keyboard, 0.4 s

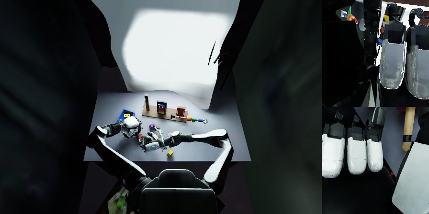R -111 1171 455, -42 78 46, 76 3 65, 53, tips 42 116 75, 45 36 81, 22 79 11, 36 77 -2, 48 77 -19. L -173 1223 501, 47 77 -43, 70 -3 71, 24, tips 20 -98 80, 21 -47 81, 16 -73 18, 32 -72 8, 49 -71 -4. Camera 1248, 0 86 51, 100 0 0

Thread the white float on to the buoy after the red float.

R> d51 r13 w4 k5 e2 l3 z8 L> x14
